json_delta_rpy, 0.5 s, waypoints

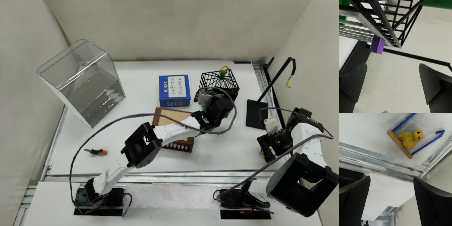R 159 -437 96, 5 3 -100, 37 -93 -1, 71. L 404 -270 179, 87 -40 -28, 26 -11 96, 87. Camera -80 2 882, 50 1 -87, 1 -100 -1

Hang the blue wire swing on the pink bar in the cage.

{"right": {"position": {"x": 6.0, "y": 0.1, "z": 1.7}, "rotation": {"roll": 1.5, "pitch": -2.4, "yaw": 1.6}, "grip": 0.79}, "left": {"rotation": {"roll": -0.1, "pitch": -0.1, "yaw": 0.1}}}
